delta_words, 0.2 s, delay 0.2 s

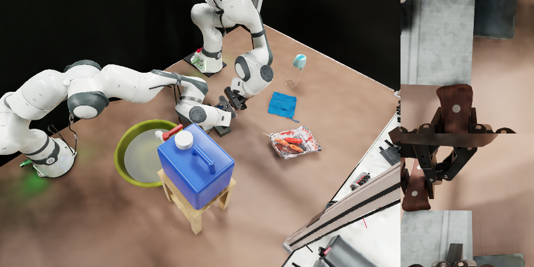R 124 947 748, 39 75 54, 50 32 -80, 1. L 174 944 848, -28 90 34, -51 -44 74, 28. Camera 1004, 0 82 57, 100 0 0

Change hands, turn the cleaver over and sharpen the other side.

R right 5 down 6 away 6 tipright 1 close 1 L down 6 away 2 tipaway 1 tipleft 1 close 28
